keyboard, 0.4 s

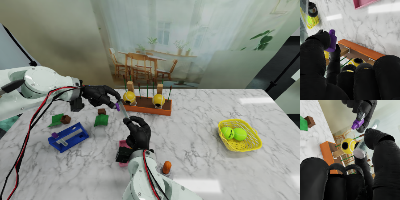R -82 384 266, -47 -48 74, -20 -76 -62, 11, tips 11 -130 195, 5 -153 185, -10 -130 105, 7 -131 92, 23 -123 99. L -131 384 323, 82 38 -43, 13 61 78, 13, tips -16 133 203, -26 159 188, -21 130 100, -12 126 85, 11 123 92. Camera 611, 0 74 68, 100 0 0

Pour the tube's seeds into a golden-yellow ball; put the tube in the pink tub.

R> x11 L> d6 f45 s29 i11 j5 x13
